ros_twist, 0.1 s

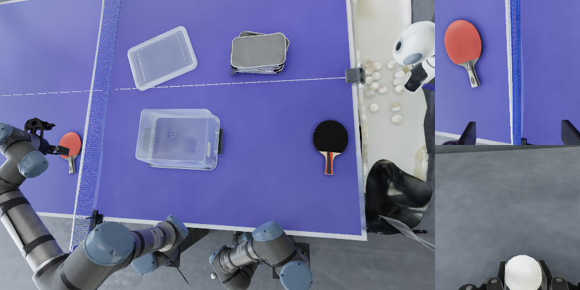R 156 10 25, 82 1 -57, 0 -100 -1, 39. L 429 679 1097, -5 26 -97, 0 -97 -26, 87. Camera 306 -200 1943, 18 21 -96, 4 -98 -20

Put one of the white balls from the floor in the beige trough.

right_twist: {linear: {x: -0.134, y: 0.063, z: 0.134}, angular: {x: -0.16, y: 0.16, z: -0.18}}
right_gripper: {position: 0.038}
left_twist: {linear: {x: 0.000, y: 0.000, z: 0.000}, angular: {x: 0.00, y: 0.00, z: 0.00}}
left_gripper: {position: 0.088}
